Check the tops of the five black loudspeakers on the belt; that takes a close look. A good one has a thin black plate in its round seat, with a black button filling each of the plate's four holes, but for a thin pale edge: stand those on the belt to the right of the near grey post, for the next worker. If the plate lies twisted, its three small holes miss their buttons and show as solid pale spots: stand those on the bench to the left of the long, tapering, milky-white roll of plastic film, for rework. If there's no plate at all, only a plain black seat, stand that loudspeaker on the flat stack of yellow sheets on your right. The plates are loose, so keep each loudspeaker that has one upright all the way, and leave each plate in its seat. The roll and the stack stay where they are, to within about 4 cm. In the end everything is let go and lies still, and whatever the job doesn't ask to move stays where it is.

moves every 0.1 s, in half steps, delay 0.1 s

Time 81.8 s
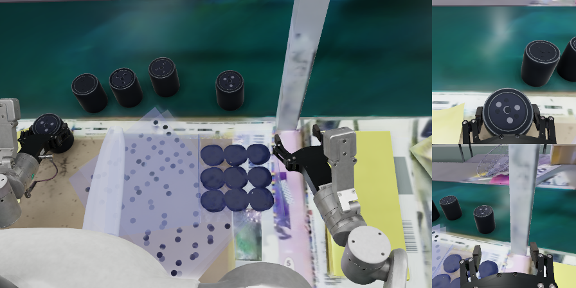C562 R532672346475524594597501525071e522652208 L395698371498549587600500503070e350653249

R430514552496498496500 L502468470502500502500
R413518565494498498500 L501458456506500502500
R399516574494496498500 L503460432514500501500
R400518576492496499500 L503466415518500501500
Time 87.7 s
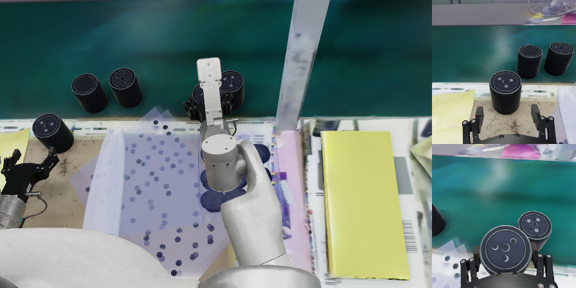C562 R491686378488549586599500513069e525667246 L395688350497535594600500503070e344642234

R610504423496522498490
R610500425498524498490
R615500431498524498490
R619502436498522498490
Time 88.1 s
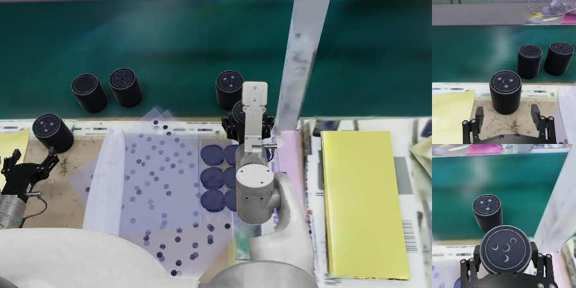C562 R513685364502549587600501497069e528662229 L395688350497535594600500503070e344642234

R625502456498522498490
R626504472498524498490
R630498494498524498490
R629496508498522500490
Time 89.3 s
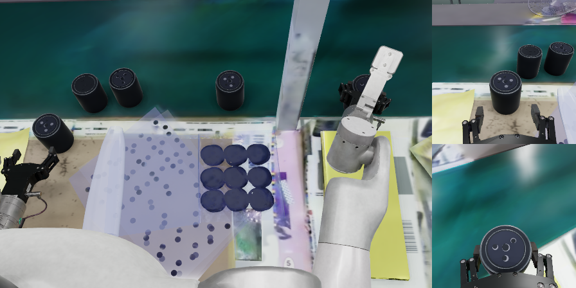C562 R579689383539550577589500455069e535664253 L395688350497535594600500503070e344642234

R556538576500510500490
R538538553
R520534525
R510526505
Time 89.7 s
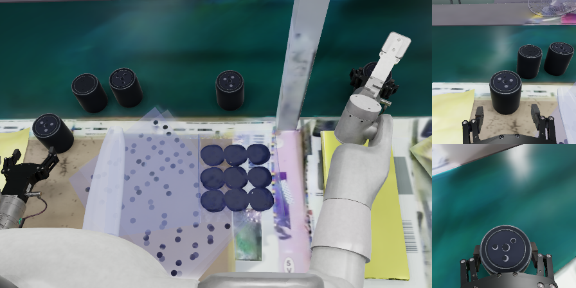C562 R589697396543550575587501450069e536662269 L395688350497535594600500503070e344642234

R504514500500500498514
R504508498
hold
R502506498
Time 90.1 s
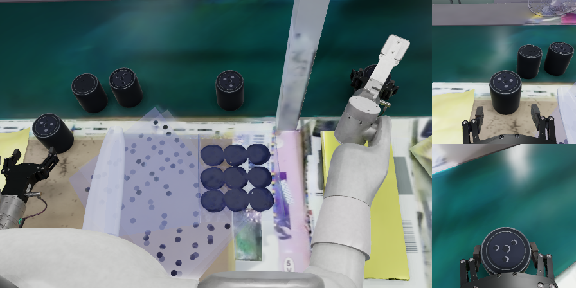C562 R590699397544549575587500450070e536661270 L395688350497535594600500503070e344642234

R502506496
R502506496
R502506496
R502504498
R500504498
hold
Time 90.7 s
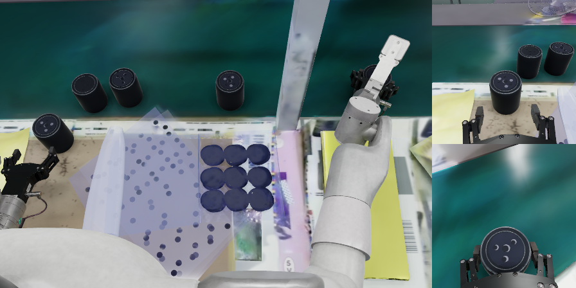C562 R590700396544550575587500450070e536661270 L395688350497535594600500503070e344642234

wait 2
R495486490
R491472483
R479460466
R468456452502498500500
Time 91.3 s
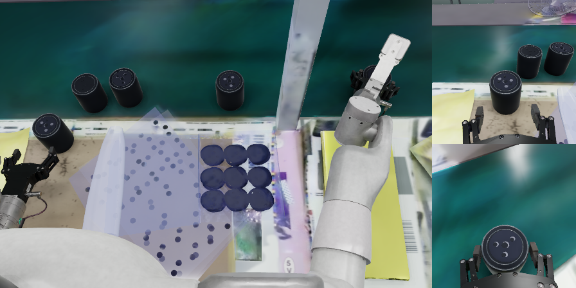C562 R588696394544550575586499450070e536662266 L395688350497535594600500503070e344642234

R444468424500490502500
R428480403500486500500
R415494392500482500500
R405502391498478502500
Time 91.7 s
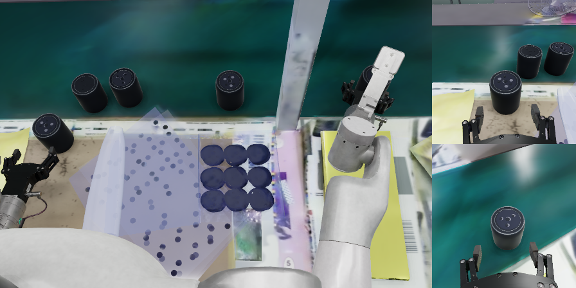C562 R577689379538549578590500456070e534664249 L395688350497535594600500503070e344642234

R398504400498476500500
R389504410498476500500
R375508444498474502500
R365510470498472502500
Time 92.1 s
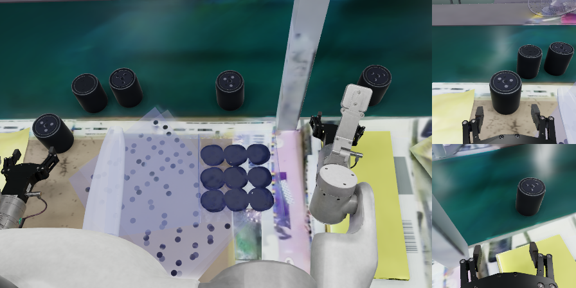C562 R556688361524550583596499472070e531660227 L395688350497535594600500503070e344642234

R359504495500470502500
R358502509500470502500
R361498523502468502500
R364496533502468500500
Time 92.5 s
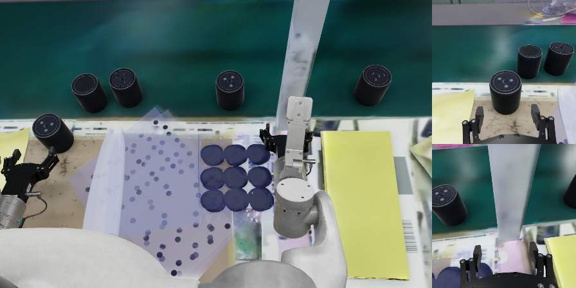C562 R527690360506551586600500493070e531659223 L395688350497535594600500503070e344642234

R369496540502470500500
R369496546502470502500
R370494552502470502500
R370494556502470500500
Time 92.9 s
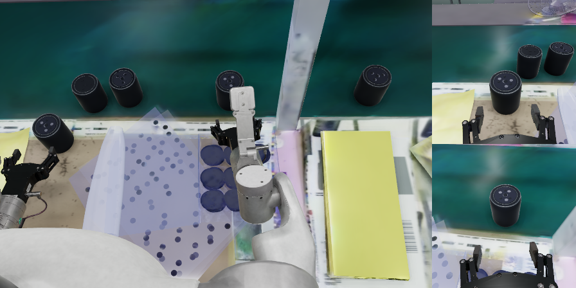C562 R500692367487551585599500515070e531662234 L395688350497535594600500503070e344642234

R370490558502472502500
R370490558504472502500e463522589
R370490558504474502500e453518590
R368492558502478502500
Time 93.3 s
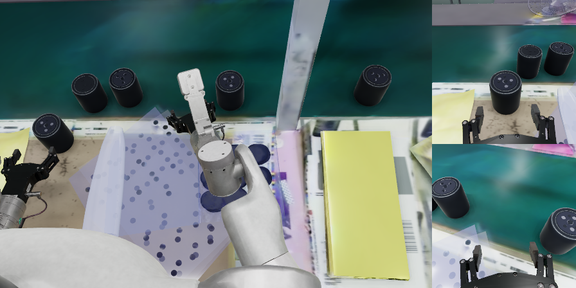C562 R474692377470551581594499535070e526667251 L395688350497535594600500503070e344642234

R370488558502480502500
R372488556502482502500
R399488544502488502500
R422486534502490502500
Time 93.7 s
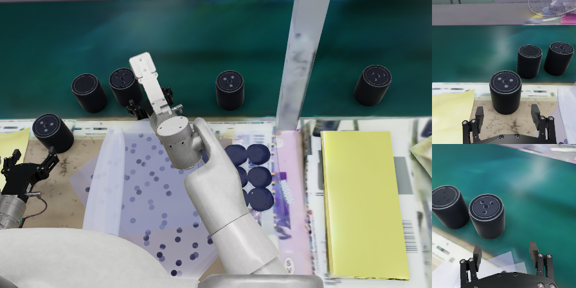C562 R450693387460551576588499547070e517668267 L395688350497535594600500503070e344642234

R459490519
R485490509
R496494502
R496494500
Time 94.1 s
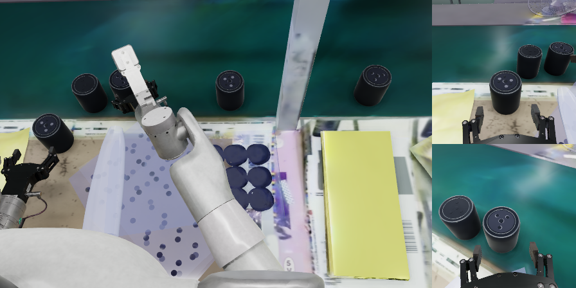C562 R443692390457551575587499550070e513667273 L395688350497535594600500503070e344642234

R496494500
R498496500
R498496500
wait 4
R487510519
R475520536
R471526544
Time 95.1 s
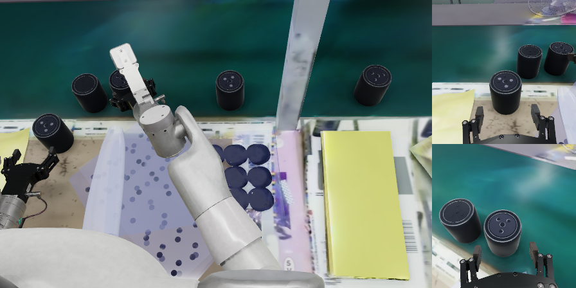C562 R441693393457550575587499550070e511666275 L395688350497535594600500503070e344642234

R472528546
R477524540e492482547
R482518531e499482542
R494514525
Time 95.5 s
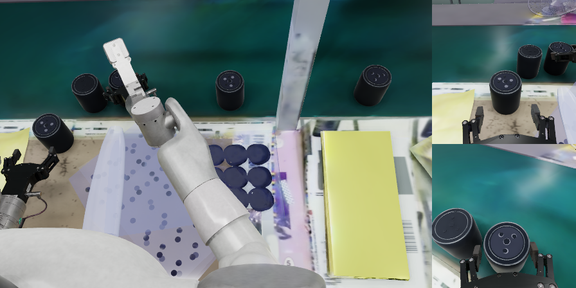C562 R435697401456550575587500550070e507664283 L395688350497535594600500503070e344642234

R495516518
R497508510500502500480
R500504504500502500480e507496508
R502504502500500500483e508496505
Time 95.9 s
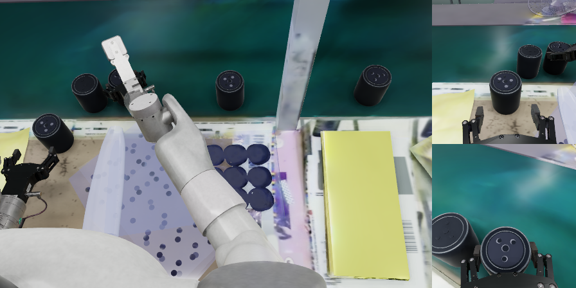C562 R434699404457550575587500550069e506662286 L395688350497535594600500503070e344642234

R504504502500500498483
R506504502500502500483
R506492502
R504478500
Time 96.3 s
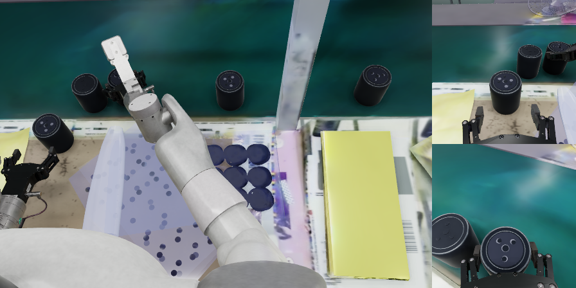C562 R434699404457550575587500550069e507662287 L395688350497535594600500503070e344642234

R506452496
R508432493e527496508
R504452496e523494508
R502480502
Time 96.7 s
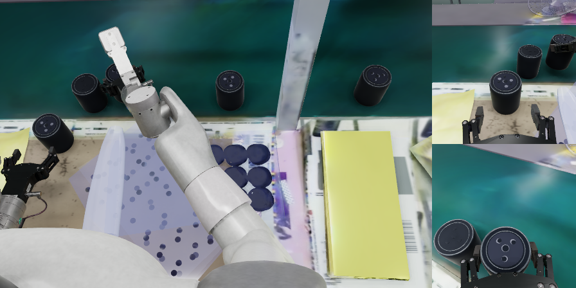C562 R435691402457550575587501549069e509662287 L395688350497535594600500503070e344642234

R500496502
R500496502
R500496502
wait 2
R525496488
R548496474
R581502458498504498490
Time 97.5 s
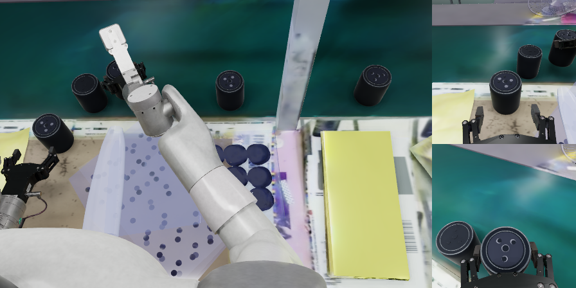C562 R438689401457549576587500549069e513662285 L395688350497535594600500503070e344642234

R598502444498506500490
R610502439500508500490
R613506437500510498490
R613506437498512498490
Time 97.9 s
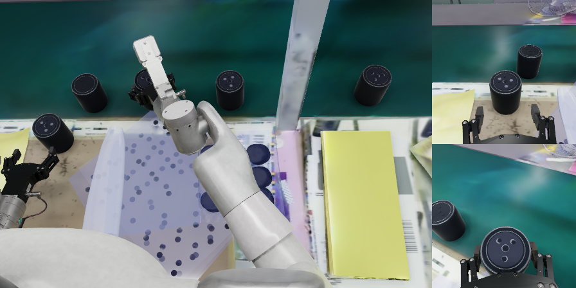C562 R457688391460549578589500546069e526664273 L395688350497535594600500503070e344642234

R613506437498512498490
R613504435498512498490
R613504435498512500490
R613504435500514500490
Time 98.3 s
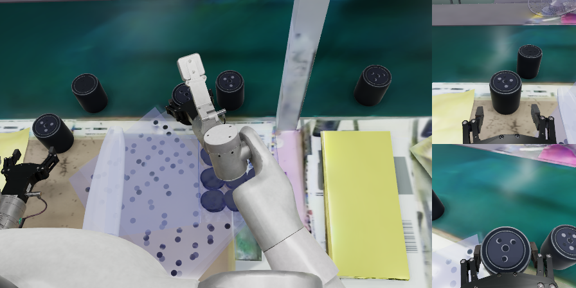C562 R479687379467549580593500538069e539662256 L395688350497535594600500503070e344642234

R611504433498514498490
R611506433498514498490
R611504435498514498490e529454405
R613508437496512498490e521452410
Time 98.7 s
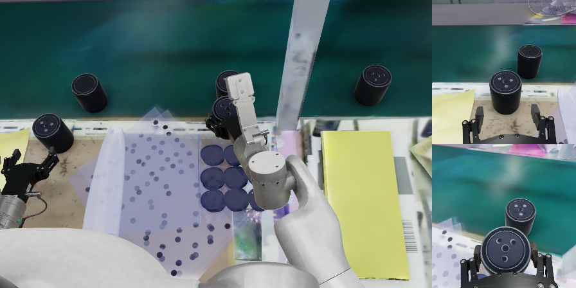C562 R502686368475549584596500528069e549654238 L395688350497535594600500503070e344642234

R614506443498514500490
R619506453498514498490
R619506459496514498490
R625504476498514498490
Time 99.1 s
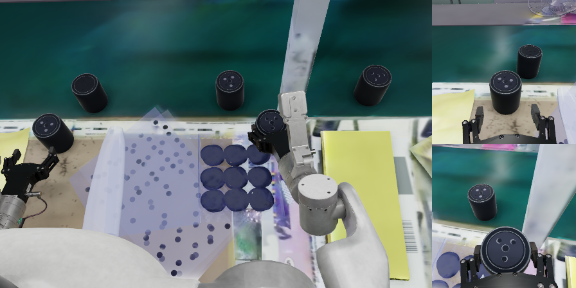C562 R525685358483549586598501519069e552645224 L395688350497535594600500503070e344642234

R626504490498514498490
R624500518498514498490
R618496543500514498490
R602492572502514498490
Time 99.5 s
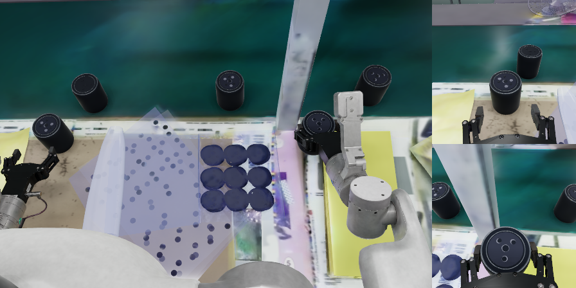C562 R550686359492550586600501509069e555641223 L395688350497535594600500503070e344642234

R587490591502512498490
R563494609502510500490
R548500621502510500490
R518516621504508500490
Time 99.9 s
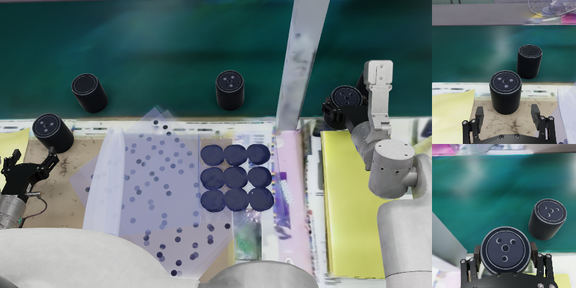C562 R565688376499551586600500501069e558645239 L395688350497535594600500503070e344642234

R499526618504508500490e467540615
R487540585e463536585
R484542555
R492536525
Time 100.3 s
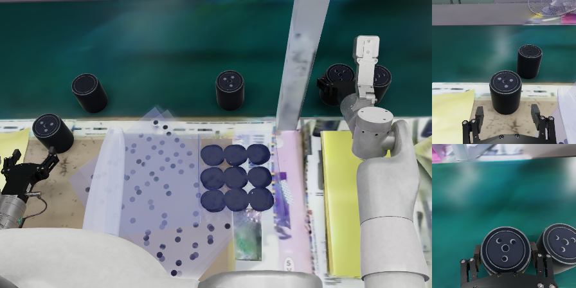C562 R566695395503550586600500497069e554652258 L395688350497535594600500503070e344642234

R495528508
R498512502500500500514
R498506500
hold
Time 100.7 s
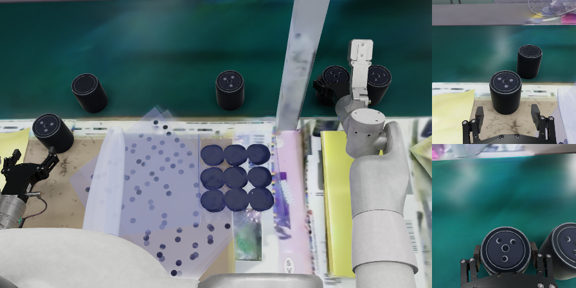C562 R565699397503550587600500497069e552653261 L395688350497535594600500503070e344642234

R500504498
R500506498
R500506498
R500504498
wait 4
R499488490
R498474480
R505456459
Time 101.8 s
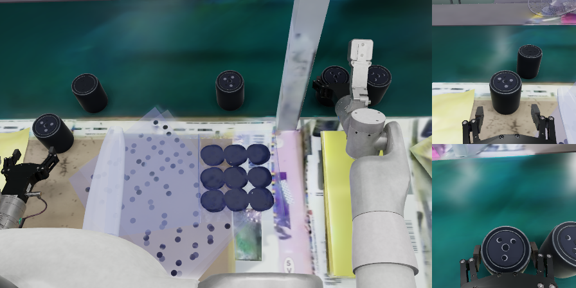C562 R565698396503551586600501497070e553653259 L395688350497535594600500503070e344642234

R508450443
R511462409500494498500
R509474381500490498500
R480492375498490496500
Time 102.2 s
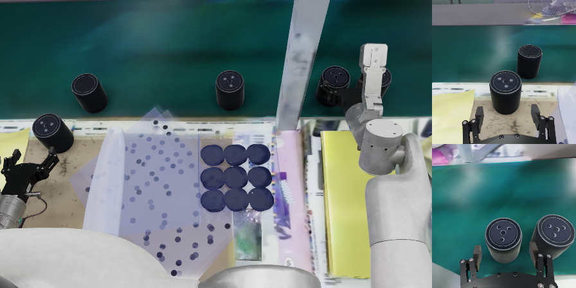C562 R566688383500549587600501499070e556649246 L395688350497535594600500503070e344642234

R447502384496488498500
R407508409498486500500
R384510431498486500500e471494434
R368506458498484500500
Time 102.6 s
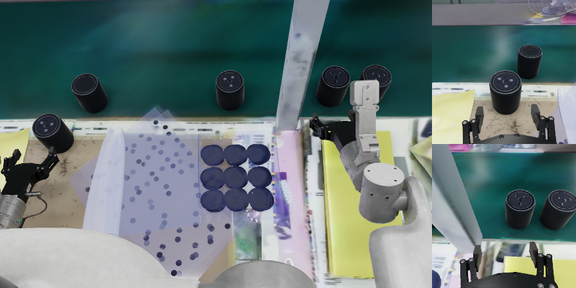C562 R553687363494550587600499508070e556643227 L395688350497535594600500503070e344642234

R364504477498482502500
R361500497500482502500
R362500511502482502500
R364494527502480502500
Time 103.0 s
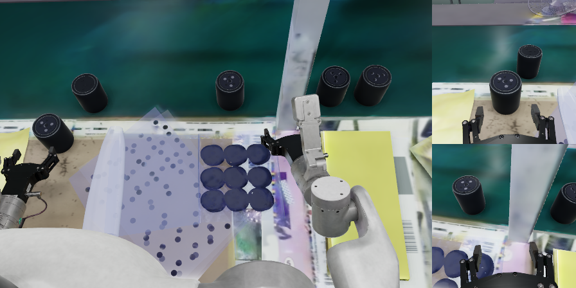C562 R526690359483551584598500520070e552646225 L395688350497535594600500503070e344642234

R366492537502480500500
R367488545504480500500e467554569
R367490547504480502500e457554572
R367490547504482504500
